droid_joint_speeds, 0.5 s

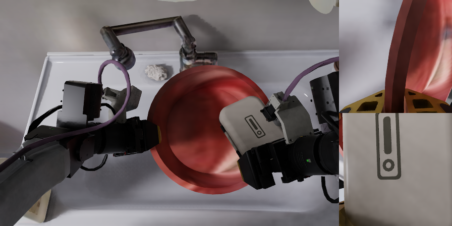R joints 11 61 53 -61 -21 -7, 210 -128 161, 26 41 -87, 42 -86 -28, 88. L joints -8 78 37 -15 39 -19, 283 85 91, 34 -68 -65, -16 -72 68, 13. Camera 5 2 705, 48 8 -88, 4 -100 -6

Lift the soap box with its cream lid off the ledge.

[0.00, 0.00, 0.00, 0.00, 0.01, 0.01, 0.50, -0.26, 0.16, -0.04, 0.57, -0.36, -0.07, 1.00]
